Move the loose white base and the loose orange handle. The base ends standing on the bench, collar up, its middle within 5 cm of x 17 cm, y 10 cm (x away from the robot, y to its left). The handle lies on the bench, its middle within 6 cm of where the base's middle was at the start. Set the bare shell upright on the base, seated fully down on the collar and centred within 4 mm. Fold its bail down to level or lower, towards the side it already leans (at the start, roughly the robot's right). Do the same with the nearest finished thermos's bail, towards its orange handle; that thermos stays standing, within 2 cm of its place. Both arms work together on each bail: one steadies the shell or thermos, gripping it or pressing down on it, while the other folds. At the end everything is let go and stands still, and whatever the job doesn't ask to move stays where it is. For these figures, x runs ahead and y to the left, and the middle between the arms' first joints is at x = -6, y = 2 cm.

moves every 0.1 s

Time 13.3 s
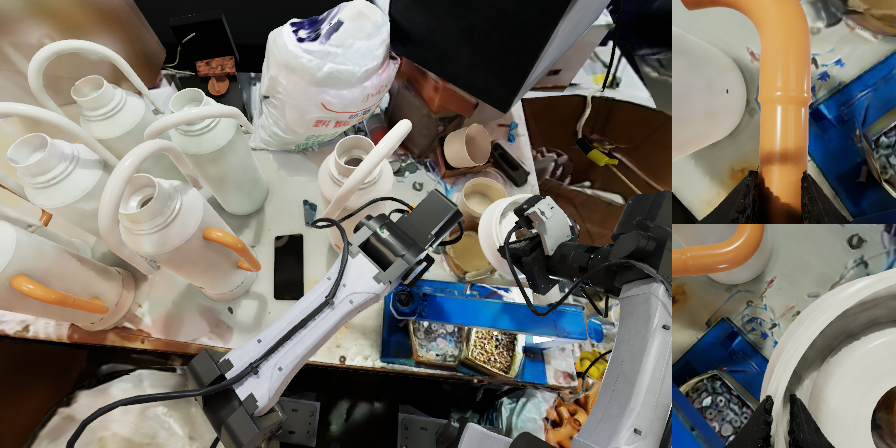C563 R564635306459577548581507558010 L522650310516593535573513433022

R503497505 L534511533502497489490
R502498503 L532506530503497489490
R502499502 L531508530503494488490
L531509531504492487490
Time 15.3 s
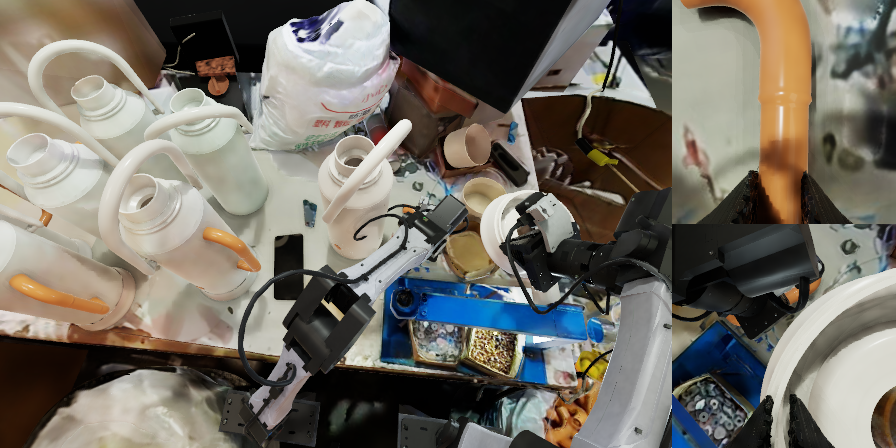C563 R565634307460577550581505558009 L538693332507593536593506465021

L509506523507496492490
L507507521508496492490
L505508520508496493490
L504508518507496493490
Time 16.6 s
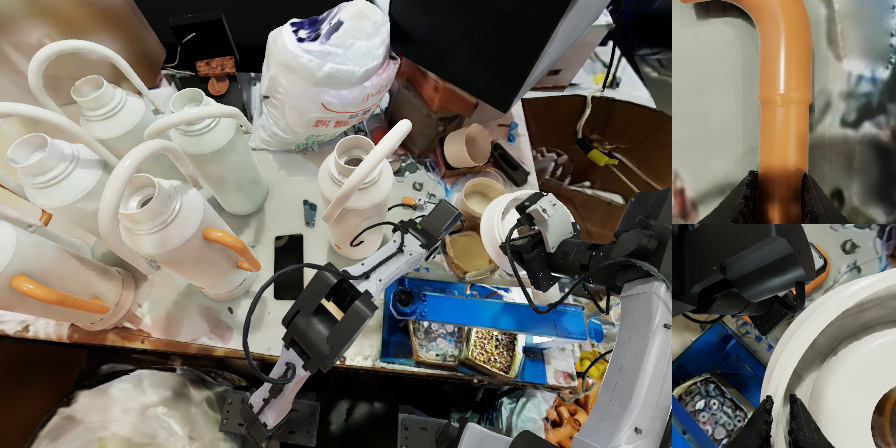C563 R565634307460577550581505558009 L540696338511588546595504470021

L501503508501499497490
L502503506
L504504503
L505504500
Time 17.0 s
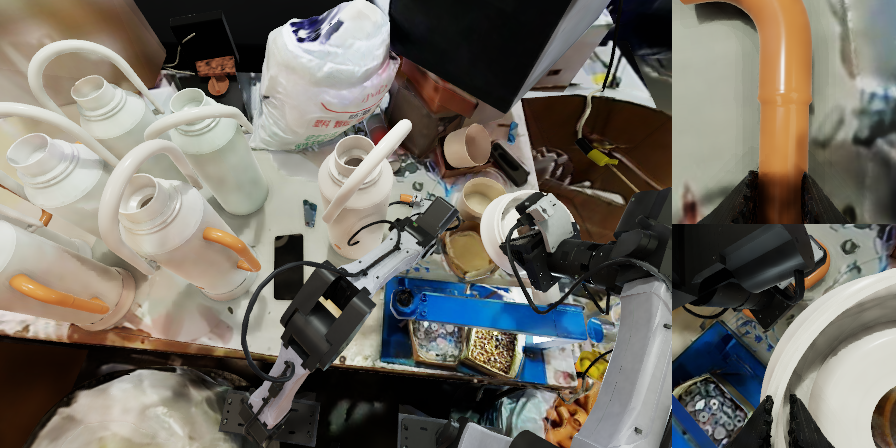C563 R565634307460577550581505558009 L539696340512587548596502472021

L505504499
L504504499
L504504499
L504504499
L503503499
L503503499
L503503499
L503503499
L503503499
L503503499
L502503499
L503503499
L503503499
L502503499
L502503499500501500516
L502503499500501500516
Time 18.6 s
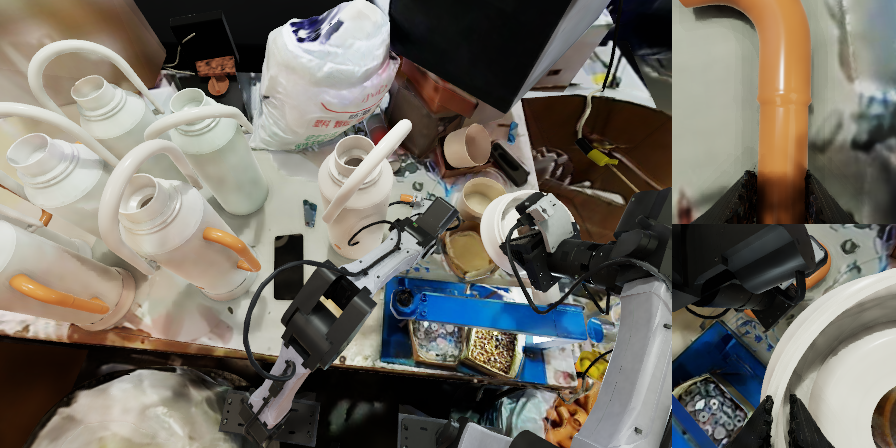C563 R565634307460577550581505558009 L539697341513586549596502472030

L502502498499501500511
L500499496
L499499496
L499499496
L499488494
L498477492
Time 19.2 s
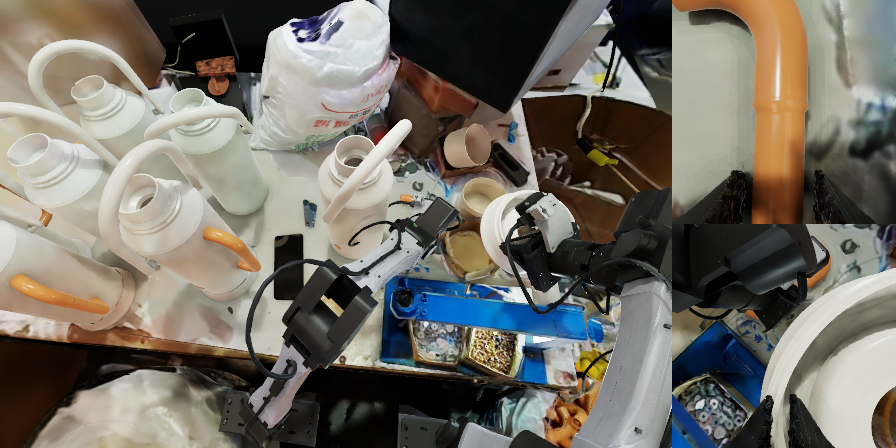C563 R565634307460577549581505558009 L540697342513586549596502472036

L496463488500500501500
L492450485502499501500
L491439483504499501500
L491429481507499499500
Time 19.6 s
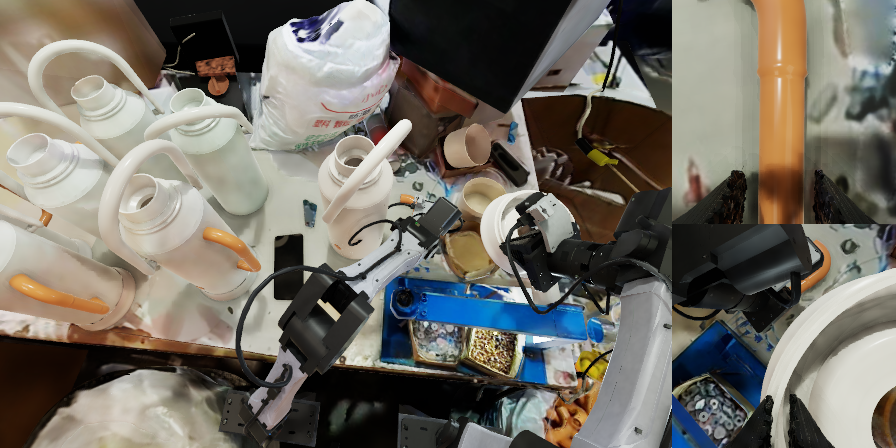C563 R565634307460577549581505558009 L538692337511588545595503470036

L488426481509498499500
L483429479511497500500
L483445487510496501500
L481447487510495502500
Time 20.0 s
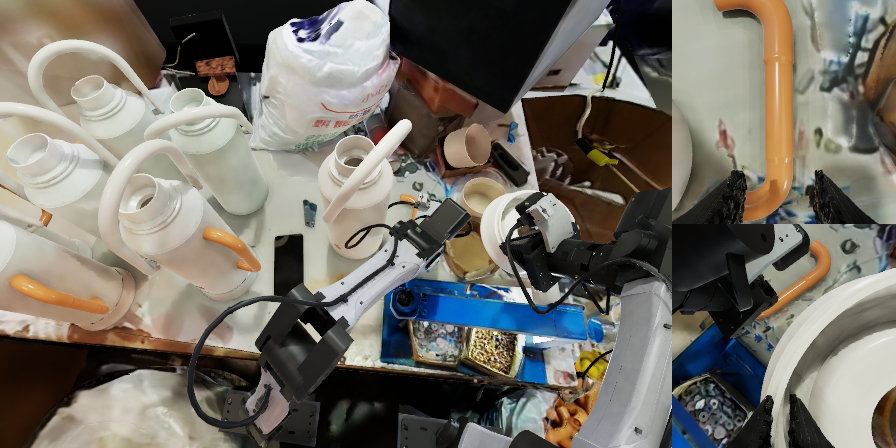C563 R565634307460577549581505558009 L537679330513586549595504468036

L480445487511495502500
L476439482511495502500
L480444487511495501500
L478442487512495500500
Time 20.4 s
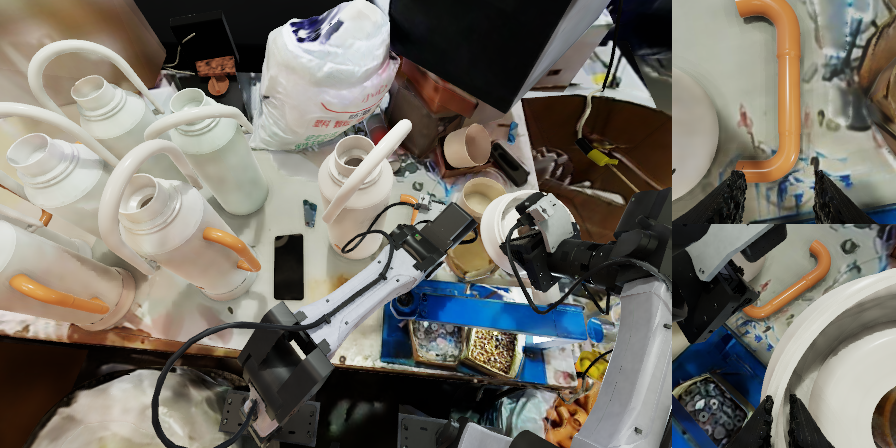C563 R565634307460577549581505558009 L534669326511584553595506469036

L474445486512494501500
L469443482512494502500
L475448487512495501500
L472447487513495501500
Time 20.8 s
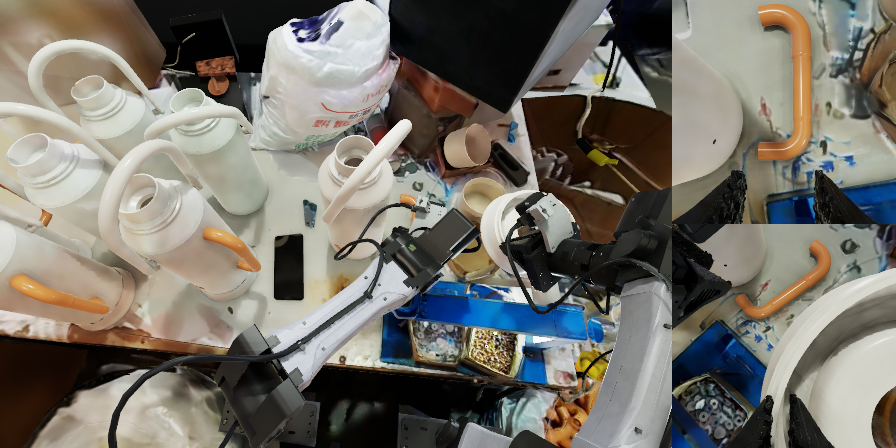C563 R565634307460577549581505558009 L530661321510582557595509470036

L467449486513494501500
L462446483513494501500
L468451488512495500500
L465451489513495500500
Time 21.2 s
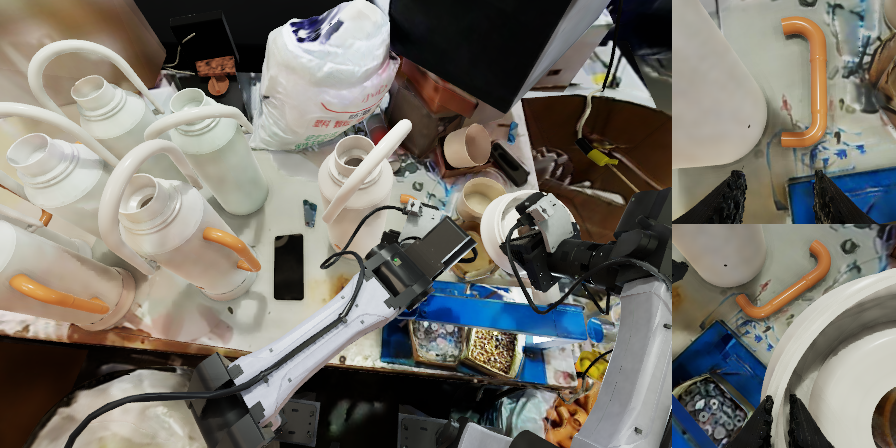C563 R565634307460577549581505558009 L524651316509578562595512472036

L461455487513495501500
L455454483514495502500
L464457488513496501500
R491498497 L462456490514496500500
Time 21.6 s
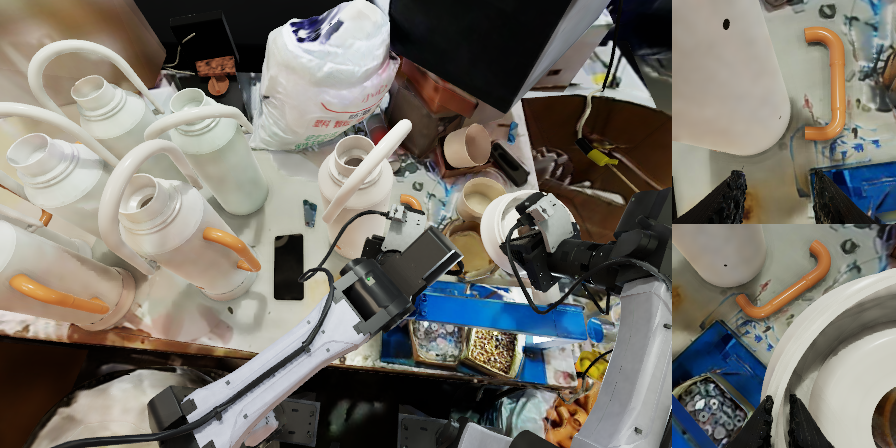C563 R565634307460577549581505558009 L516643312508573567596513475036

R482496495500499499491 L459460490514496501500
R475494492499499498491 L452460487514496502500
R478494492 L460461491513497501500
R473492488500501498491 L459459492513496501500
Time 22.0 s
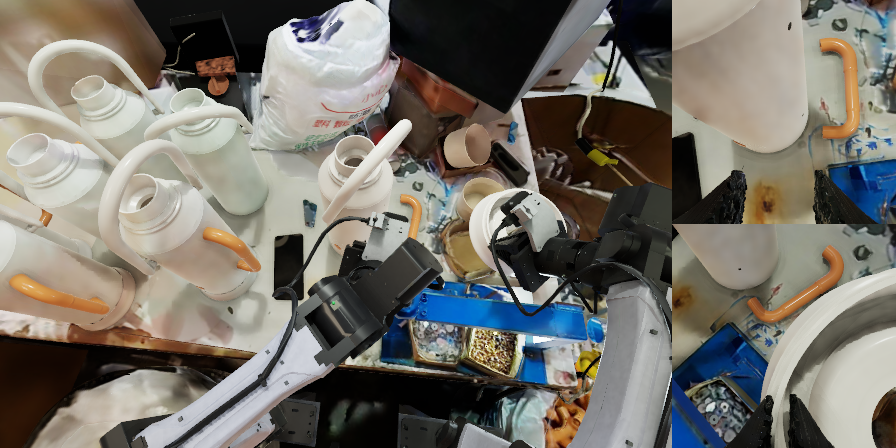C563 R559633306460578548580504560009 L508637308509569572596514475036

R468493486499501497491 L456462493512495502500
R459492485498501497491 L449461492512494502500
R470492489500501497491 L455465494511495502500
R472493489499503497491 L454463493512495502500
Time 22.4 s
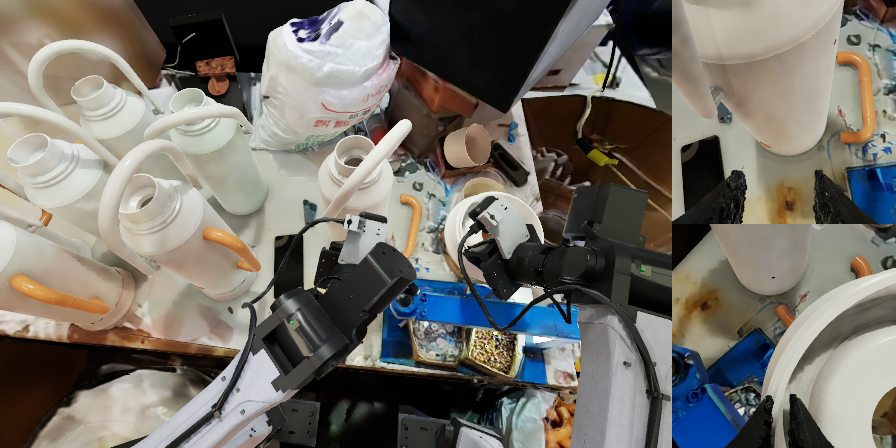C563 R546630302460580545577502564009 L499630307508564576596514478036

R471495489498504496491 L454463493511495502500
R464495488498503496491 L449462491511494502500
R473495490500503497491 L456465492510494501500
R476495491500505497491 L457463491510495501500
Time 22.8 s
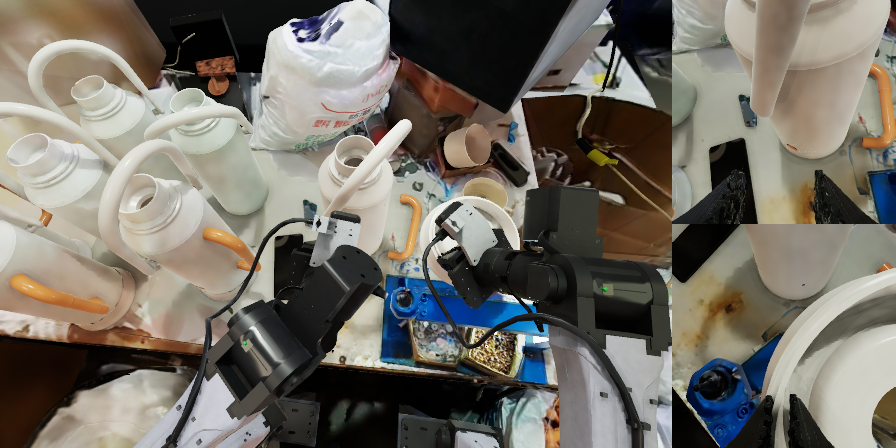C563 R534628298462582542575502566009 L489624305506561579597516481036

R473497492500505496491 L456461491509495501500
R465496491500504496491 L452455491510494499500
R475495494501504497491 L462456490510496498500
R478494496502506497491 L464455488510497497500
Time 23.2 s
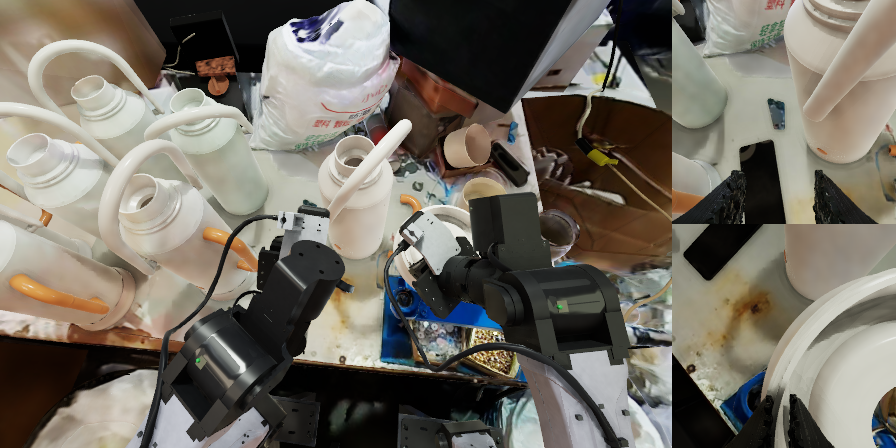C563 R523628294463585537573502569009 L480618305500558581598517487036

R475494496503506497491 L463456487509498497500
R465493494503504496491 L457454487509497497500
R475491498505505498491 L466459486509499497500
R477491502505507499491 L468458484509500497500
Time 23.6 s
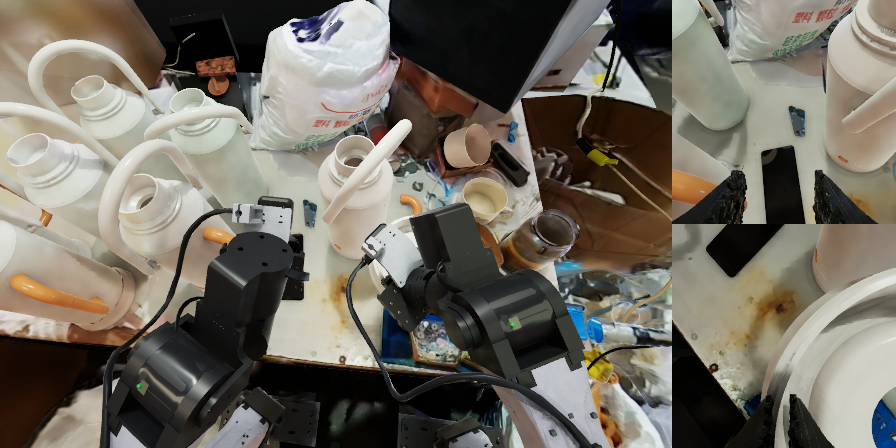C563 R512629290465588533571502571009 L470610305497556583598516492036

R474493503505507499491 L468458484509500497500
R464493502505505499491 L463454484509499497500
R470494505505505500491 L472460484509500498500
R471498508505507500491 L475461483509502498500
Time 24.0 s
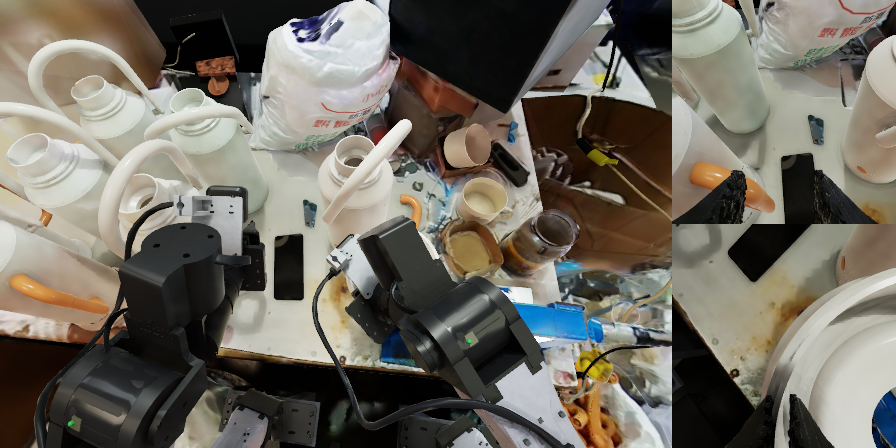C563 R501629286467589531570501571009 L459601304495553584599513498036

R469500507505507500491 L474462483508502498500
R461500505505506500491 L467456482509500498500
R469498507505505501491 L480462484509503499500
R471501509505506502491 L484466483509505500500
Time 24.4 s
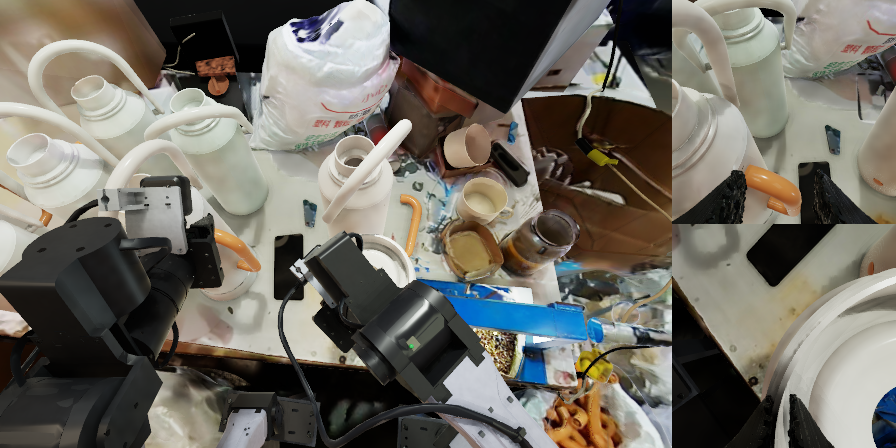C563 R490632283469591528569501572009 L447594303492551586600509504036

R469505508505506502491 L482468483508506500500
R461509505505505502491 L474461482510503500500
R467507506505505502491 L488464483510506501500
R473515509505506503491 L493470484510509501500
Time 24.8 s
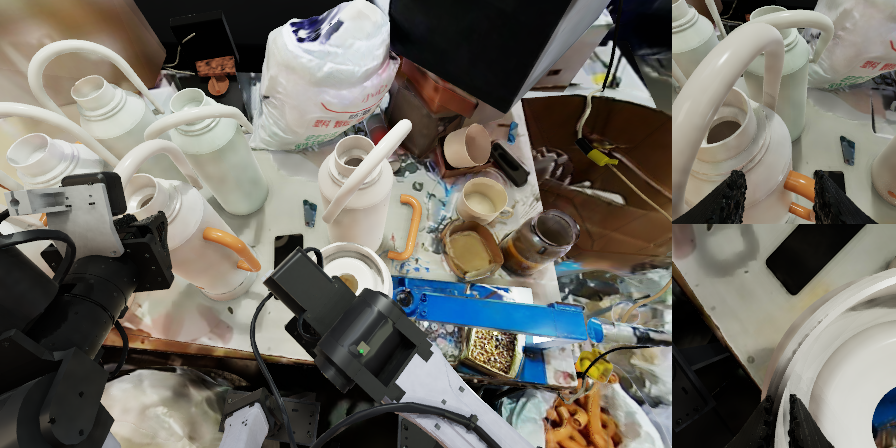C563 R481636281470591527569501573009 L435587301490549587600504509036

R477522511504506503491 L490473484510510501500
R474532509503505503491 L479471483511507501500
R478526508503504502491 L495471485510509503500
R483529510504504503491 L501480486511512504500
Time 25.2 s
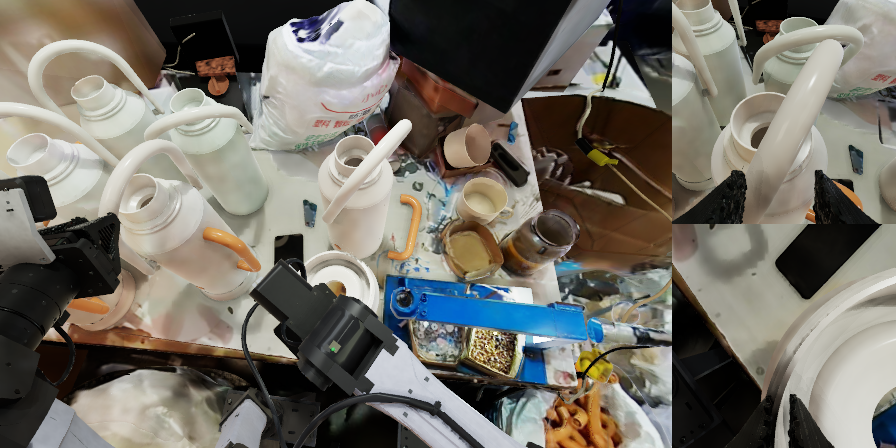C563 R475644280470592526569502572009 L422584299491545589599498510036

R487533512504504504491 L499489485512513504500
R490542512504504504491 L487494482512510503500
R491528511504504505491 L496495489510511504500
R490525512505504507491 L498500492510513504500
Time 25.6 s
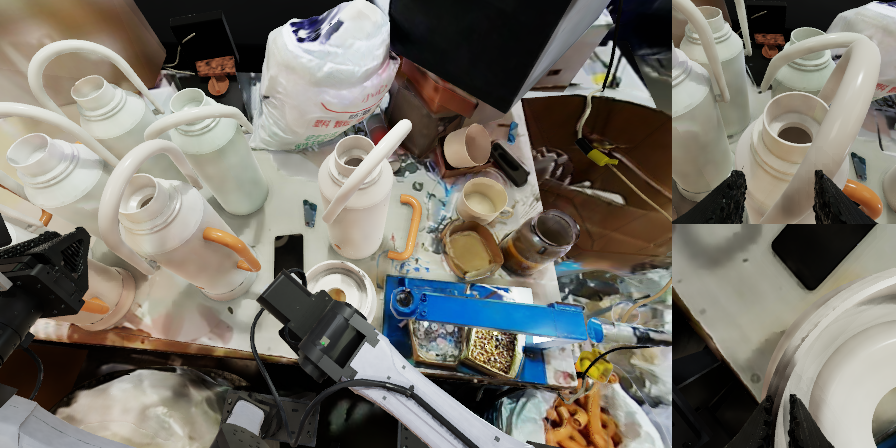C563 R475657280473593524570502571009 L413585295494540592600495509036

R491526513505503509491 L497506491511513504500
R494536512504503508491 L489511488512511504500
R495525510504503507491 L495506491510510504500
R495522512505503508491 L506496496508509506500
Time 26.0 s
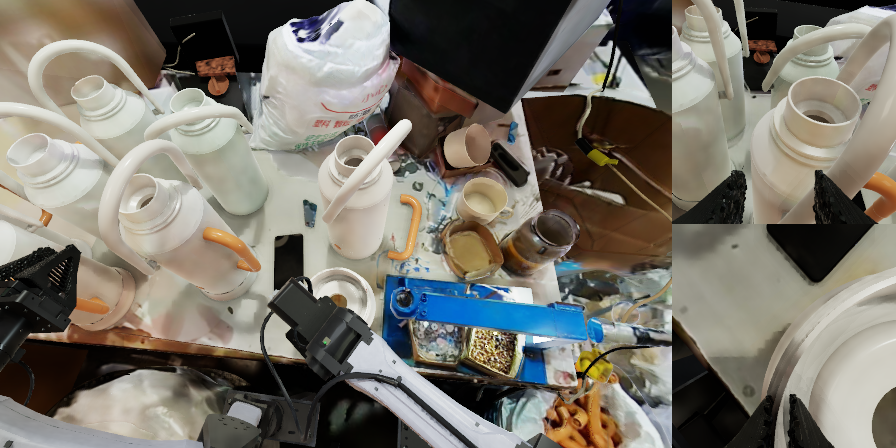C563 R475670281471593524571504570009 L405593293502533594600492501036

R496525513505503509491 L516488497507507507500
R500533511504502507491 L520486497505505506500
R502531509504502506491 L519488496504504505500
R499524510505501506491 L517489496504503504500
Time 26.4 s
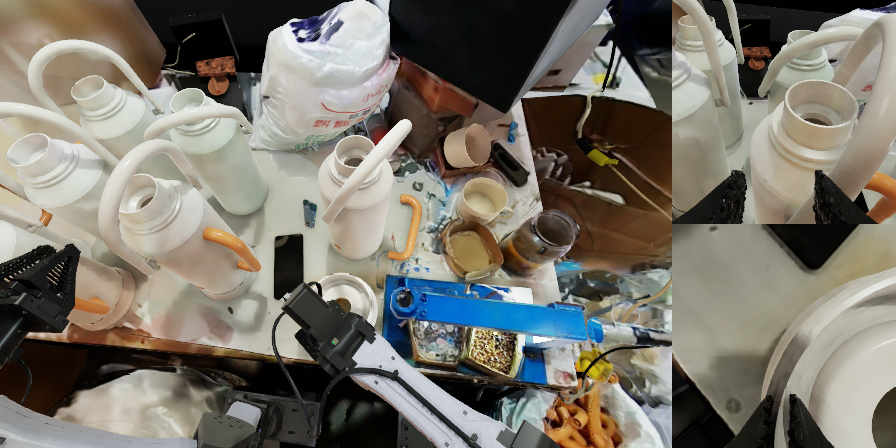C563 R477680281469592524572506569009 L405592293505531595600494497036

R498521510506501506491 L517489496503503504500
R499518509505501505491 L515490496503502504500
R498514508505500504491 L513491496502501503500
R498512508504500503491 L508494497
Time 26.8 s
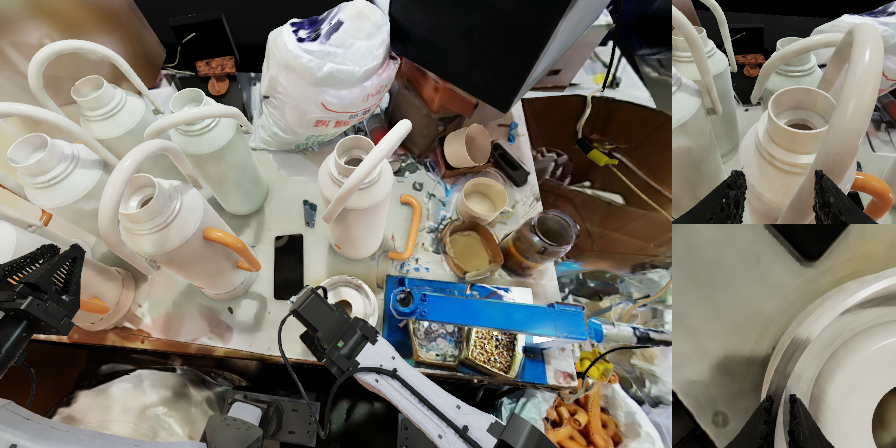C563 R478685281468591525572507569009 L409590293506529596600497494036

R497511508504500503491 L502497499
R499513507503500502491
R500513506503500502491 L497500500
R500513505503500501491 L497500500
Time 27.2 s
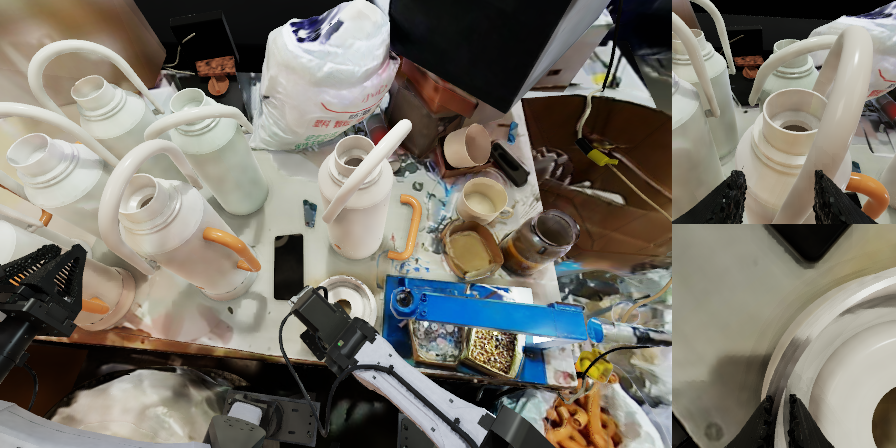C563 R477688282466591525572507569009 L410589292506528596600498494036

R500513505503500501491 L497500500
R500511505503500501491 L497501501
R500508504503500501491 L497501501
R501507504503500501491 L498501501
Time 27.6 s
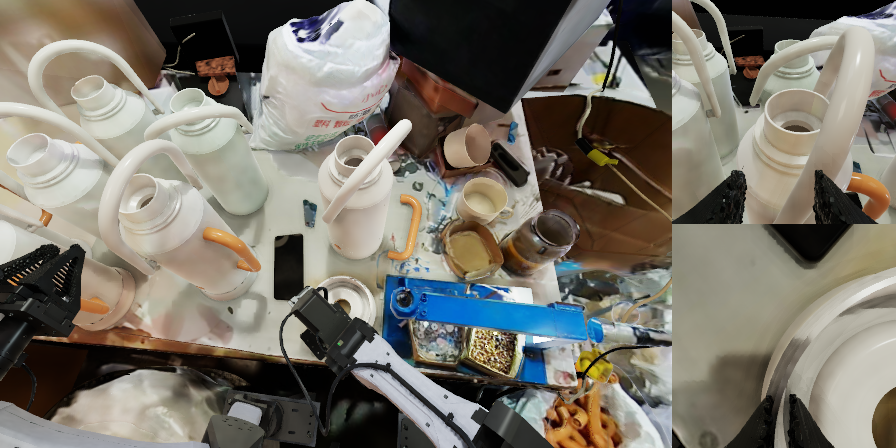C563 R477690282466590526572507569009 L410589292506528596600498494036

R501506503503500501491
R502506503
R502506503
R503505502
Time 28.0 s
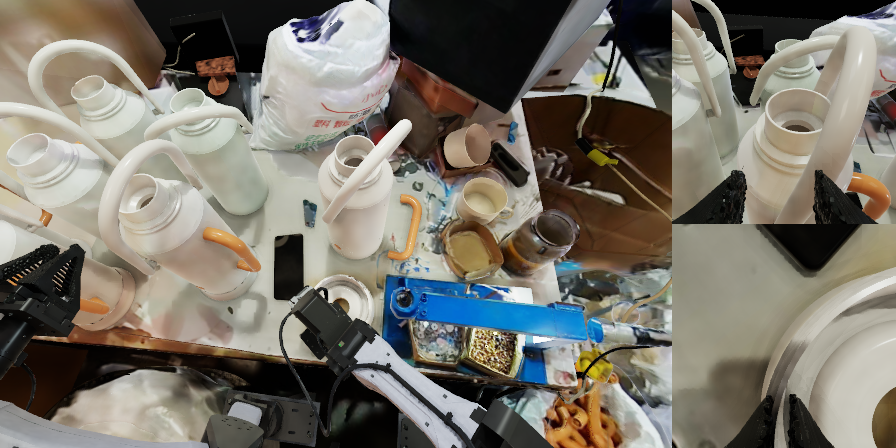C563 R476690283464589527572508569009 L410589292506528596600497494036

R504505501
R504505500
R504505499
R504505499
R504505499
R504505499
R504505499
R504505499500501498536
R504505499500501498536
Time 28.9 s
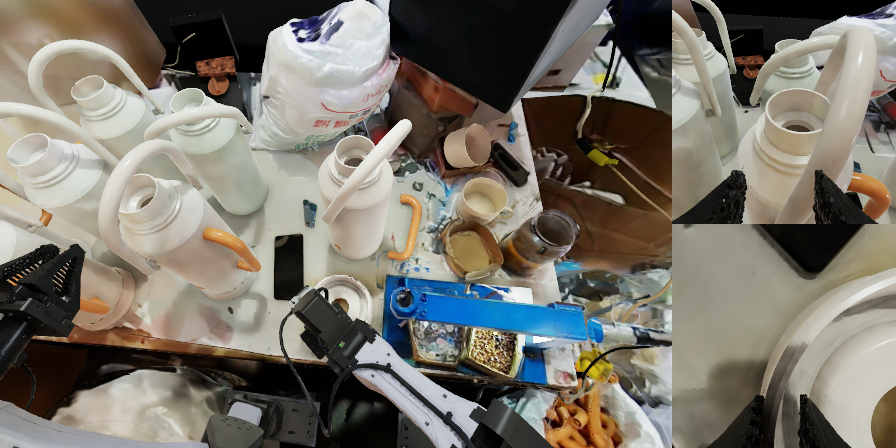C563 R476691283464589527572508569031 L410589292506528596600497494036

R504504499499501498526
hold
R500498502
R500498502
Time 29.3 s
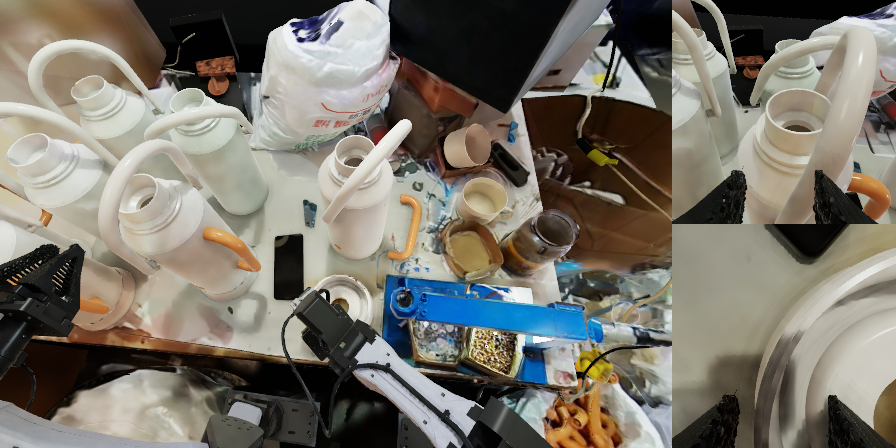C563 R477692282465590527572507569044 L410589292506528596600497494036

R500498502
R499486502502500502500
R498475502503499504500
R492462507508497500500
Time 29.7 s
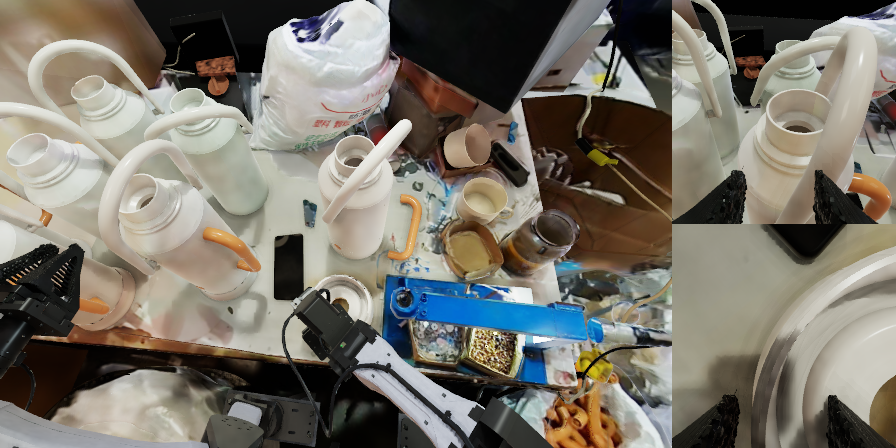C563 R477691283465590528572506569044 L409589292506528596600498494036

R487450512513496496500
R482452518516494490500
R483463516516494484500
R487477516515494480500
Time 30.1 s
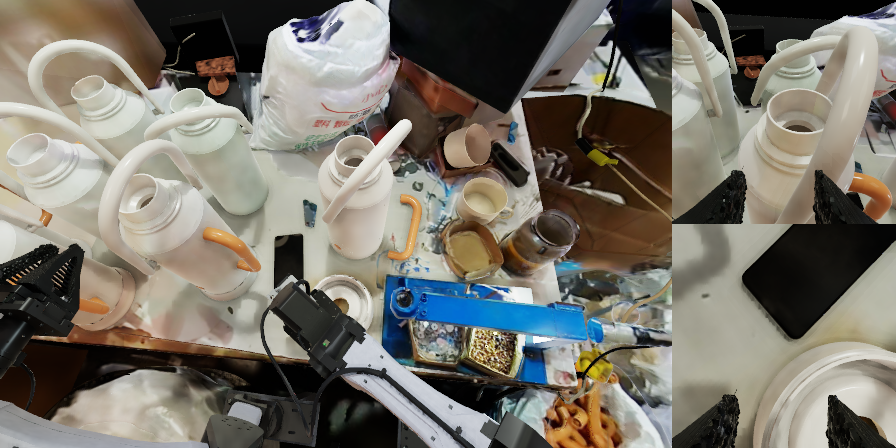C563 R469676290468585541569491572044 L409589292506528596600498495036

R491488517515495477500
R491489518517494483500
R488485521519492491500
R491486515515493496500
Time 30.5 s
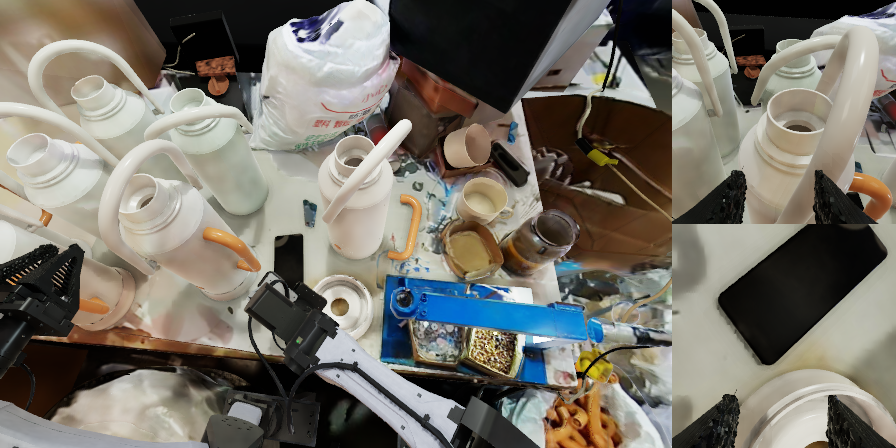C563 R467674295479583552561470573044 L409589292506528596600498495036

R485485515514493506500
R483487514514492513500
R483488512513491519500
R481483511513489524500
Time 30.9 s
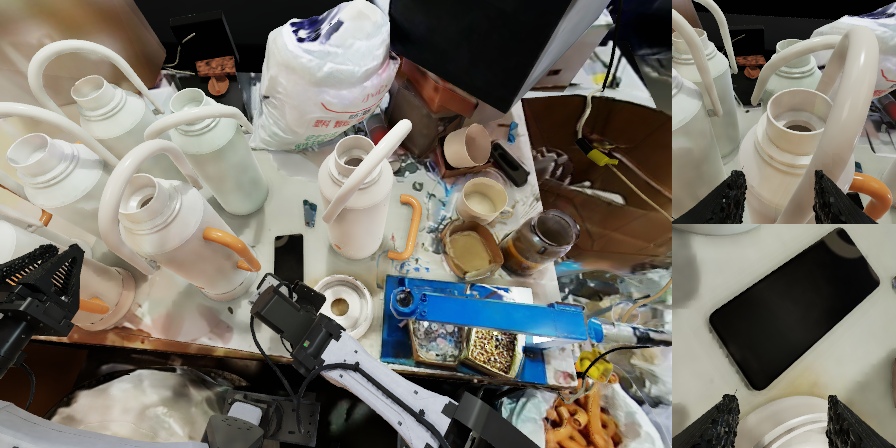C563 R465678298471577557557466575044 L409589292506528596600498495036

R477471512513489530500
R474466511513488534500
R473465509512487535500
R474466507511487535500
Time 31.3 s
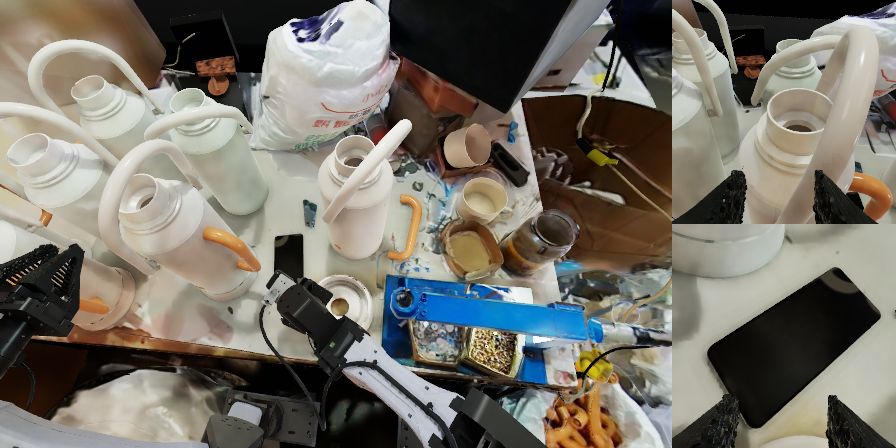C563 R464678301454566560559473576044 L409589292506528596600498495036

R475464506512487535500
R475463504512487535500
R475466503511487535500
R477470502510487535500
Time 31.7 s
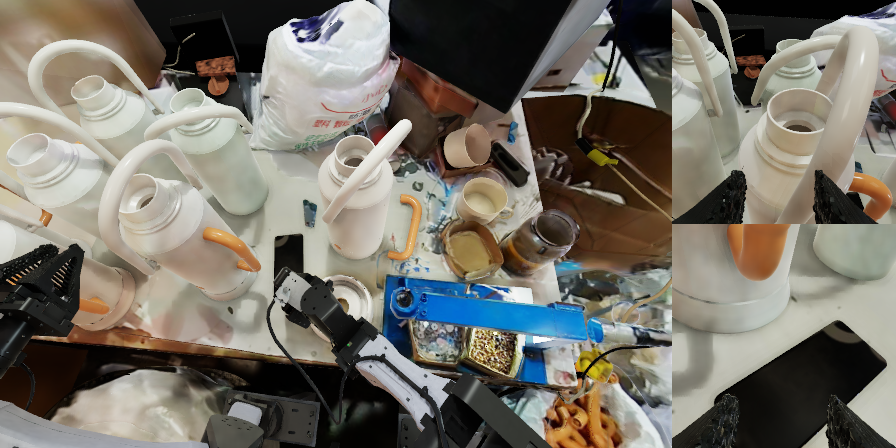C563 R460675304433544559559483579044 L409589292506528596600498495036

R479473501509487534500
R481470499509486535500
R482466499510486535500
R484465497510486535500
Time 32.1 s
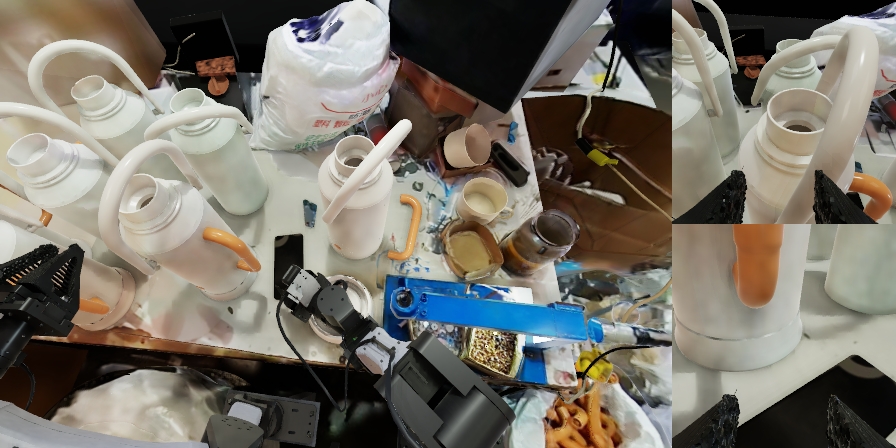C563 R457676306420523555555494583044 L409589292506528596600498495036

R487465494509489528500
R491466491508491520500
R493466490507493515500
R495474491505494510500
